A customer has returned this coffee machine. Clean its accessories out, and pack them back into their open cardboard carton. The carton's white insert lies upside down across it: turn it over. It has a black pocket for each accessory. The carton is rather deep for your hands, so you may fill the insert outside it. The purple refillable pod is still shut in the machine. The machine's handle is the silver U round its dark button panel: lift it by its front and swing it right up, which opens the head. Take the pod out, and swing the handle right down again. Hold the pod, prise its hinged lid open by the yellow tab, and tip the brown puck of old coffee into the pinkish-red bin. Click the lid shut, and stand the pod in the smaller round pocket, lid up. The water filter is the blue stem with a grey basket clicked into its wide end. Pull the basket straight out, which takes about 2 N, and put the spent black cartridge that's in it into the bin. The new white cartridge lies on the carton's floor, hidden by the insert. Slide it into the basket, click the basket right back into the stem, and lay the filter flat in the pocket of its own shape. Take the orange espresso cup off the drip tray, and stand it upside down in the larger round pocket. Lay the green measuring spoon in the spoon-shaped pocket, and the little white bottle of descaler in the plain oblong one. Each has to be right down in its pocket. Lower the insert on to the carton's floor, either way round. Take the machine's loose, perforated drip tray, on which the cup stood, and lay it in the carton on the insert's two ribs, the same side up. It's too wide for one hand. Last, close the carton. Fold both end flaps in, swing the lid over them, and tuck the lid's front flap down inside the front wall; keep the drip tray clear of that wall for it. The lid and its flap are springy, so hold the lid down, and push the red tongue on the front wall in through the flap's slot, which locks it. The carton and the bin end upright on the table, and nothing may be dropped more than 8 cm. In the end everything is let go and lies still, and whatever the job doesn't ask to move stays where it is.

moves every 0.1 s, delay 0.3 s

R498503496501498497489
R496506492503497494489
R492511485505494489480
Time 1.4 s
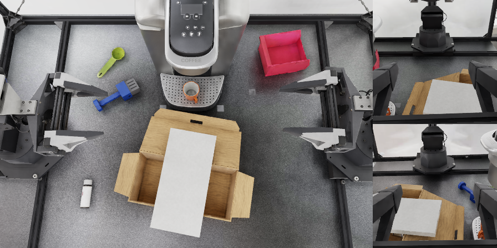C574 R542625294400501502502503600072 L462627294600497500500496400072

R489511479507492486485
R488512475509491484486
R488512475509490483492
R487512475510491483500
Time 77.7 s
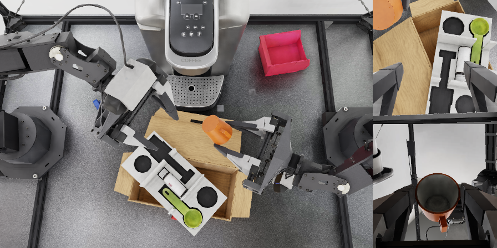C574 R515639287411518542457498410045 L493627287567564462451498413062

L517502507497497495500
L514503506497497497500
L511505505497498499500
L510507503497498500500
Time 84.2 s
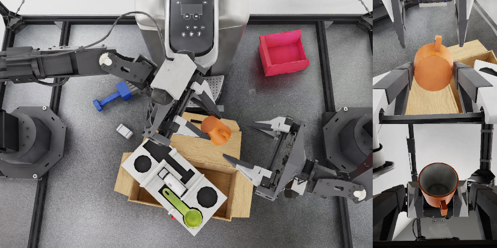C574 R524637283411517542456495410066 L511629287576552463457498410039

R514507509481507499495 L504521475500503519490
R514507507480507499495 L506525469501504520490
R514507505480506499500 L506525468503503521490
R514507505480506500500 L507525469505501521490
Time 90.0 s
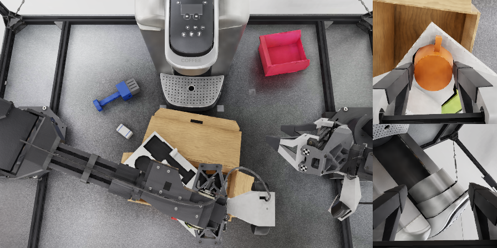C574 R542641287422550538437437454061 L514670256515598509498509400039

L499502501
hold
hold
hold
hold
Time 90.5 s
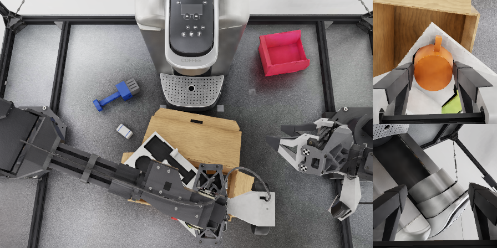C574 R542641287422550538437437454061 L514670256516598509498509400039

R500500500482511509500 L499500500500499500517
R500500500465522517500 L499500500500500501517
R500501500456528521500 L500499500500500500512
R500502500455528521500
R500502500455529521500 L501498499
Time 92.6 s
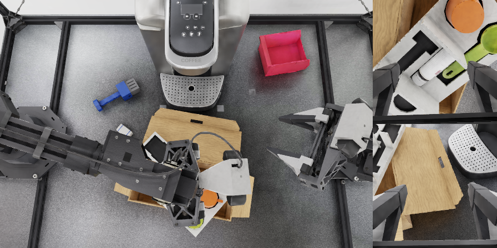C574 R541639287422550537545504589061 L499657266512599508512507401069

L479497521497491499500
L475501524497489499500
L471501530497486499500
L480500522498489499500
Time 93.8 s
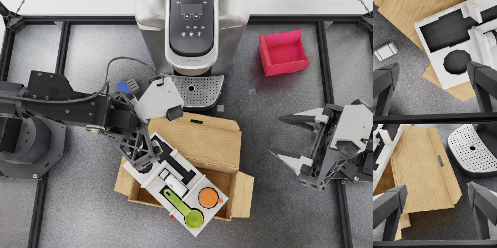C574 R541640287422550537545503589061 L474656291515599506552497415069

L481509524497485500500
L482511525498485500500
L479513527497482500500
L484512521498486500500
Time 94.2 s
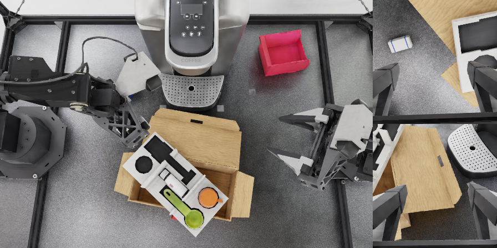C574 R541640287422550537545503589061 L467658301517598506568493427069

L484512523498485500500
L482515525497482501500
L480519531496478501500
L480520534496477502500
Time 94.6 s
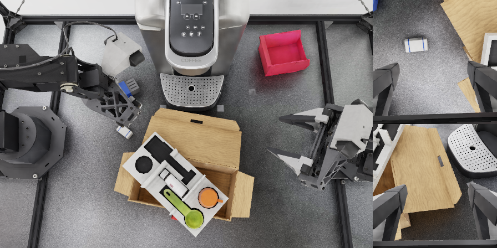C574 R541640287422550537545503589061 L461661308517598507579491440069

L483524532496478503500
L485527531496478504500
L489532530494479506500
L492534527494480507500
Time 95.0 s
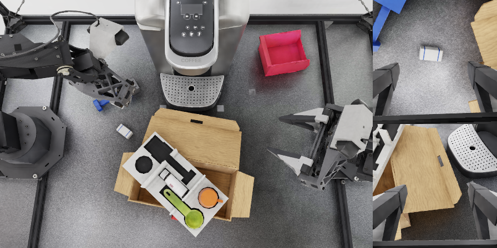C574 R541640287422550537545503589061 L455666320516598509592489464069

L494528520495486506500
L497525514495489505500
L498524510495491505500
L499522510496491505500
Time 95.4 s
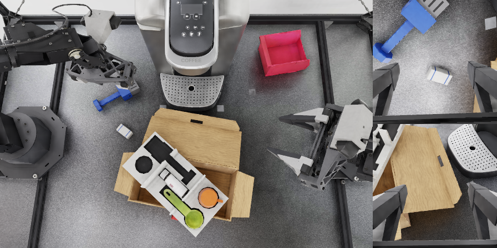C574 R541640287422550537545503589061 L452674329509599507599492486069

L500519509496493504500
L501515508497494503500
L501512506498495502500
L501511504498496502500
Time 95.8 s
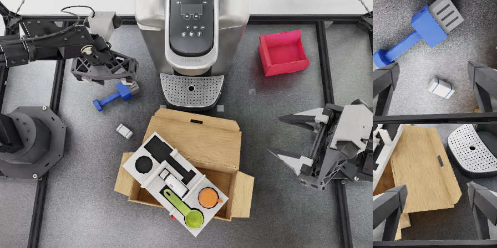C574 R541640287422550537545503589061 L451681332503600503600497496069

L501511503498496502500
L500512503497496503500
L500512503497496503500
L501509503498497502500
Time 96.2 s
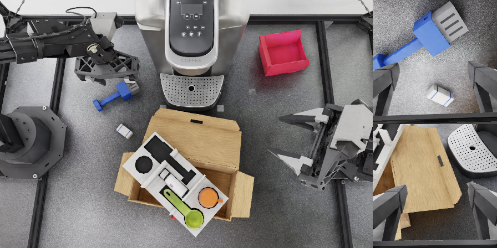C574 R541640287422550537545503589061 L451684334502600502600498500069

L501506502498475501500
L501504502498453500500
L500504502498441500500
L500504501498439500500
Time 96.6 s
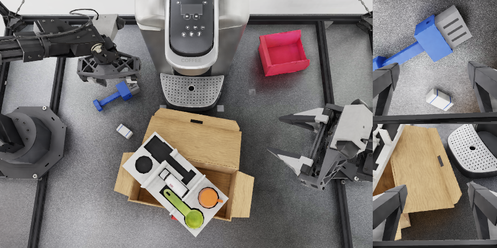C574 R541640287422550537545503589061 L451686334500600500599500512069

L500504501498439500500
L500503501498439500500
L500503501498439500500
L499504500498439501500
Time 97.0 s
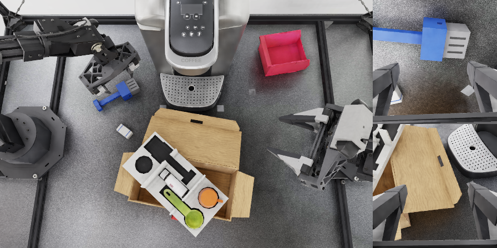C574 R541640287422550537545503589061 L452686334501600500562500578069

L499504500498439501500
L499504500498439500500
L499503500498462501500
L499503499498485501500
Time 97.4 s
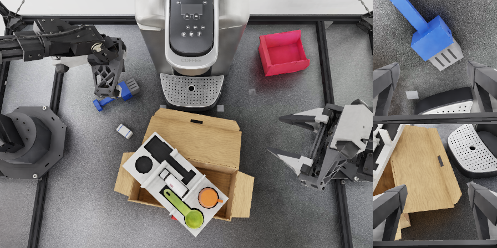C574 R541640287422550537545503589061 L452686335501600500486500599069

L499503499499497501500
L499503499
L498504499
L498503498
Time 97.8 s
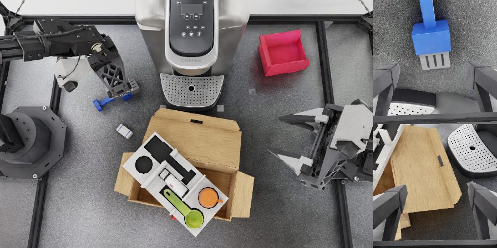C574 R541640287422550537545503589061 L452686335502600501456500590069

L498503499
L499503499
L499503499
L499502499
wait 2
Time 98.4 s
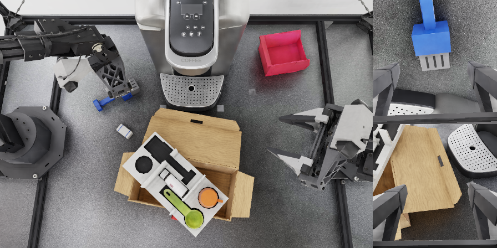C574 R541640287422550537545503589061 L452687335501600500455500589069

hold
R492501497501501500500 L500508499
R484503495 L500516499
R472504491501500500500 L499522499
R463503490 L499524498499499500500
R469501492500501501500 L499519498
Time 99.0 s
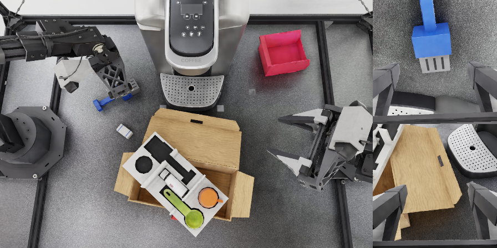C574 R539641286422550538544501590061 L452689335501600500455500589069

R468501492 L499515499
R464502491499500502500 L499513499
R464503492 L499511499
R463504496 L499512499
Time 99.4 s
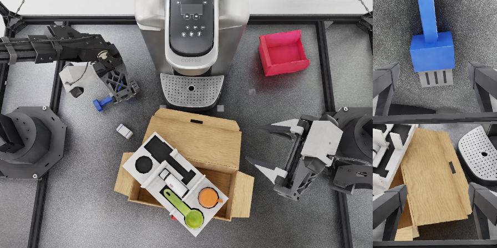C574 R529644282423551538544499590061 L452696335501600499454501589069

R461507499 L498514499
R472503502 L498511499
R480501504 L498505499
R483501505498501502500 L498502499
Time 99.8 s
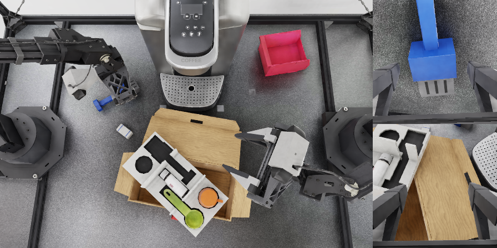C574 R516648279422551537543499590061 L452700335501600500454501589069

R487499505498502502500 L499501499
R492496504498502502500 L498501499
R496493502498501502500 L498501499500501501463
R497493501 L499501499500500500462
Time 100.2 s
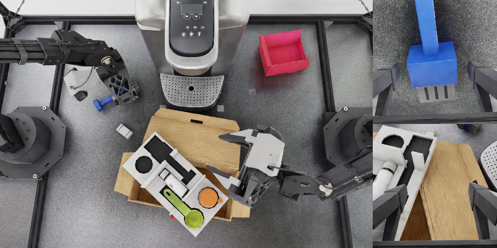C574 R511651280423551537543499590061 L452701335501600500454501589069

R497493502 L499501499500500500476
R498493503 L499500499500500500487
R498494502 L500500500500500500487
R499495501 L500500500500500500487
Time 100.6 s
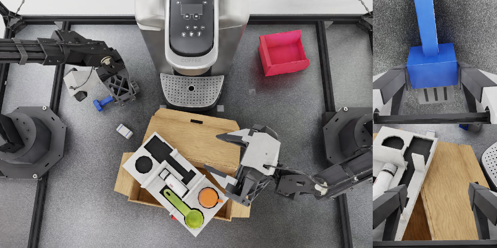C574 R510650280422551537543500590061 L452701335501600499454501589045

R500496501
R500497500
R500497500
R501499500
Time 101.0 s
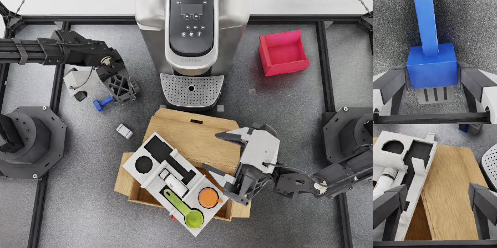C574 R510649281422551537544501590061 L452701335501600499454501589045

hold
hold
L500490500
L500479500
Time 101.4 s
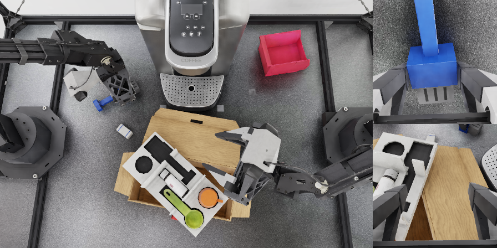C574 R510649281422550537544502590061 L452701335501600499454501589045

L502467495501503500490
L508458493501506498490
L511468495502505497490
L515472487502509497490
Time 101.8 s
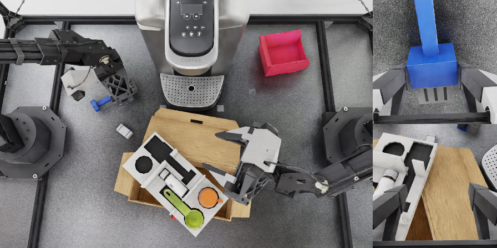C574 R510649281422550537544502590061 L450697333498600498454501589045

L518471480502514497490
L519471479502515497490
L520470477502515497490
L521469475501516497490
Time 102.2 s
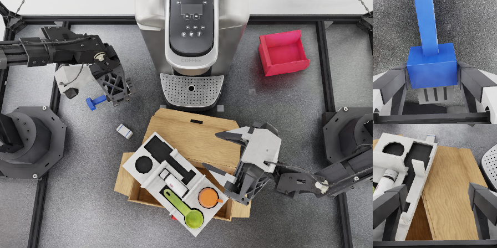C574 R510649281422550537544502590061 L452688329499600499463501593045

L521470477501515497490
L522471477501515497490
L524470475501516497490
L523471476501516497490
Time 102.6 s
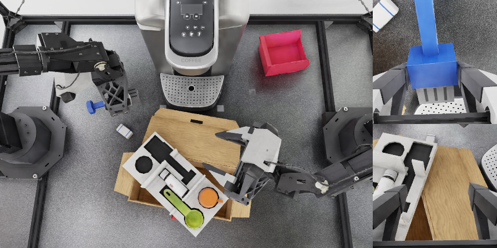C574 R510649281422550537544502590061 L457680320500600499479501598045

L525471475501515497490
L527470475501515497490
L528470474501516497490
L528473473501516498490
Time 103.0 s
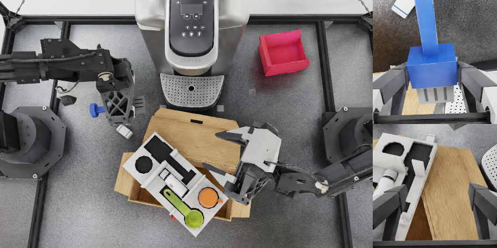C574 R510649281422550537544502590061 L463673312500600499497501600045

L529474473501515498490
L530474473500514498490
L531475473500514499490
L533475474500514499490
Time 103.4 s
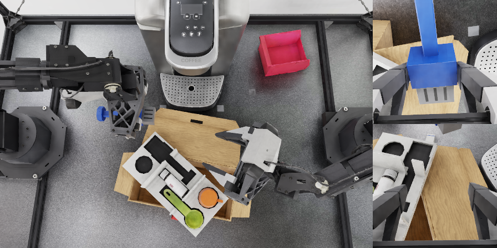C574 R510649281422550537544502590061 L472665302501600499514500599045

L532476475500513498490
L523481483500509498490
L522485487500507498490
L524487489500506499490
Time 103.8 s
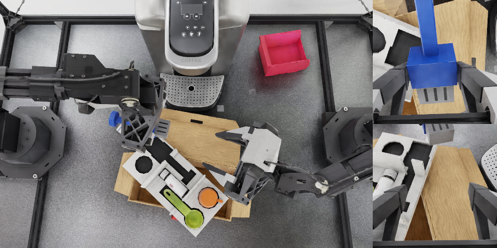C574 R510649281422550537544502590061 L481659294501600499530501596045

L525488489500506499490
L522488490500505498490
L518489492500504498490
L513489494500503498490
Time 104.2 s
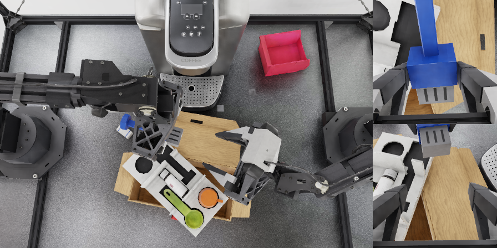C574 R510649281422550537544502590061 L488656290499600499536501593045

L512491495500503498490
L512492496500503498490
L512492496500503498490
L512492496500503498490
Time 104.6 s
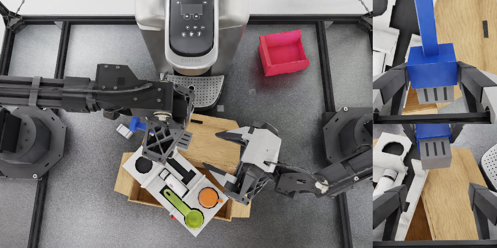C574 R510649281422550537544502590061 L492656289499600499538502593045

L513492496500503498490
L511492497
L507491497
L505490497
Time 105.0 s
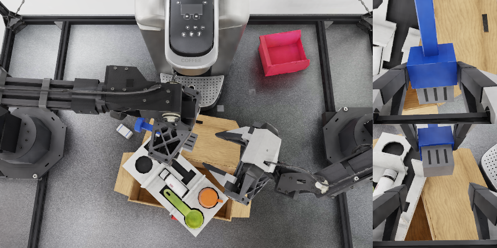C574 R510649281422550537544502590061 L495656288498600499540502592045

L504490497500501497490
L504490497500501497490
L504491497
L503492497
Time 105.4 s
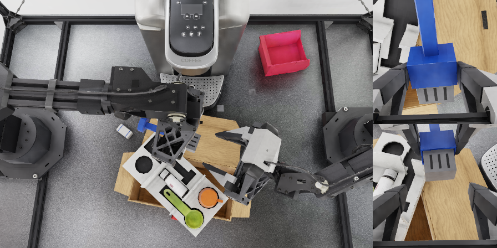C574 R510649281422550537544502590061 L496656288498600499540502592045

L502495499
L501496500
L500497500
L500497500
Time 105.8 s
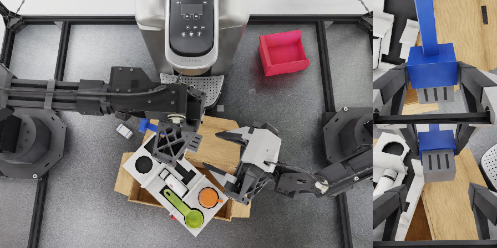C574 R510649281422550537544502590061 L497655288499600499541501591045

L500497500
L500497500
hold
hold
hold
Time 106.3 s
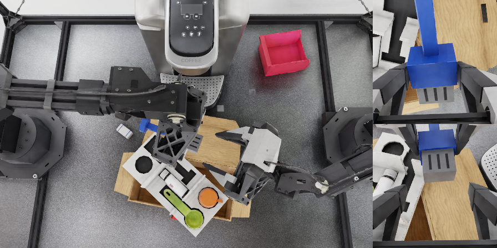C574 R510649281422550537544502590061 L497654288500600499541501591045

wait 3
R493505505501497500500
R486509509501494500500
R482512512501495500500
R482515513501497499500
R484512509
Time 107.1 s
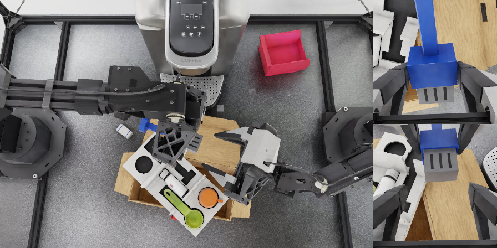C574 R508649281420550534540502592061 L497654288500600499541501591045

R485510508
R489505504
R492501501
R494498500
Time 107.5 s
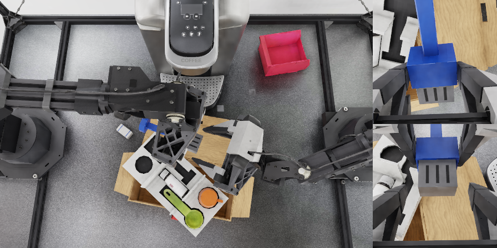C574 R503654285420550532538501593061 L497654288500600499541501591045

R495498500
R496498501
R496498500
R497499501500500501465
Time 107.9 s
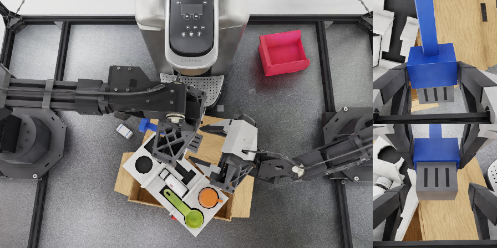C574 R502654285420550532537501593061 L497654288500600499541501591045

R498499501500500500465
R499500501500500500479
R499500500500500500489
R500500500500500500489
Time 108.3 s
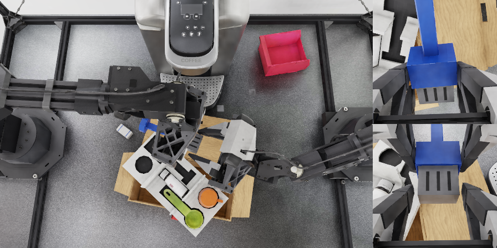C574 R501654285419550532538501593038 L497654287500600499541501591045

R500500500500500500489
R504501499
R508502497
R512502496
R515502495
R519502493
R520501492
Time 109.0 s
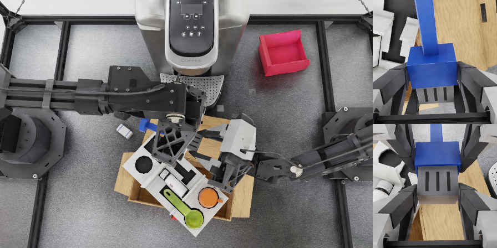C574 R502654285420550533538501592038 L497654288500600499541501591045

R519501492
R515501494
R513501495
R512501496
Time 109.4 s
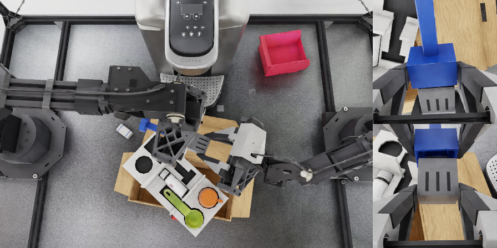C574 R507654283420550533538501592038 L497654288500600499541501591045

R513502495
R513501494
R513501494
R510501496
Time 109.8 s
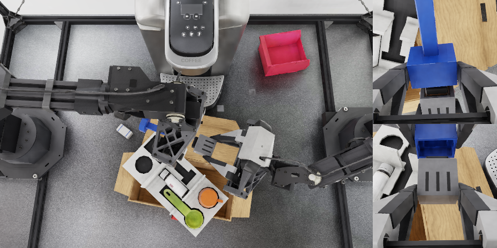C574 R509654282420550533538501592038 L497654288500600499541501591045

R508501498
R506502499
R506502499
R505502498
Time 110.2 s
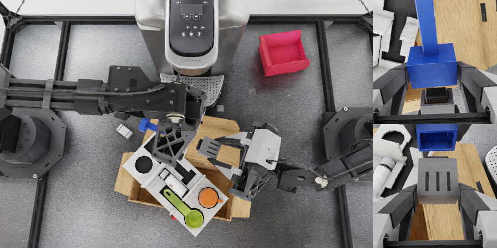C574 R511654281420550533538501592038 L497654288500600499541501591045

R505502498
R504501498
R502500499
hold
hold
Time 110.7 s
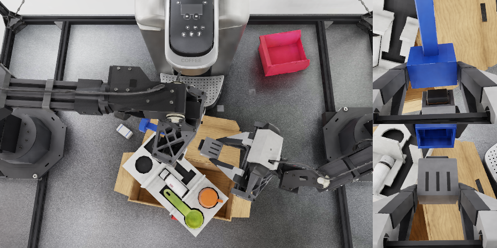C574 R512654281420550532538501593038 L497654288500600499541501591045

hold
R506502508500501500490 L490504504500502500490
R512504517500503500490 L481507508500505500490
R518505526500506501490 L472512512501506500490
R521506533500508502490 L466515517501506500490
R521507535500508501490 L466516517500505500490
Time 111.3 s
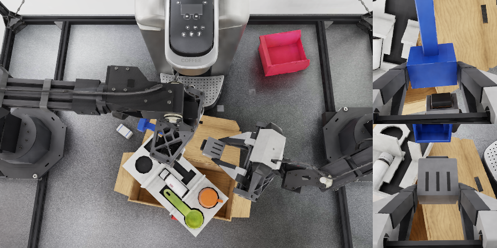C574 R515655282420550533539501592038 L494655288500600499544501590045

R521507535500509501490 L467519520500505500490
R522508536500509501490 L468522522500504500490
R523508536500509501490 L468524523500504500490
R516506526501507501490 L478519516
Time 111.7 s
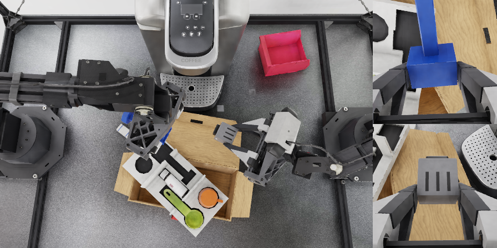C574 R522657293422549539547504588038 L483659293502600499551500586045

R516506526501508501490 L480520517
R519507529501509501490 L478524520501501502490
R523509535501510501490 L475528526501501502490
R516506527501508500490 L481522519
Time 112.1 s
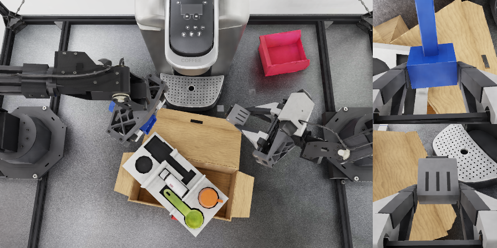C574 R529659302425548546554506584038 L474664299503600499554499584045

R517507527501509500490 L484523521
R520508529500510501490 L484528523
R524509536500512501490 L482532529
R517507527501509500490 L486525521
